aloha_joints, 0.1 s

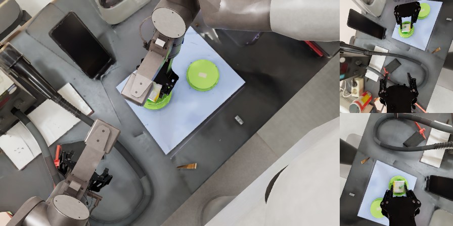R joints 30 22 -61 -63 -23 5 62, 345 -52 51, -13 35 -93, 94 34 0, 38. L joints -59 55 119 -110 -49 29 15, 297 161 111, 30 -29 -91, -91 -38 -18, 69. Camera 136 79 1041, 14 -12 -98, -65 -76 0
[-1.037, 0.962, 2.078, -1.922, -0.859, 0.504, 0.263, 0.99, 0.528, 0.380, -1.058, -1.103, -0.403, 0.082, 1.083, 0.54]

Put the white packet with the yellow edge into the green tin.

[-1.033, 0.902, 2.091, -1.931, -0.835, 0.574, 0.278, 0.42, 0.558, 0.401, -1.105, -1.097, -0.357, 0.073, 1.063, 0.46]
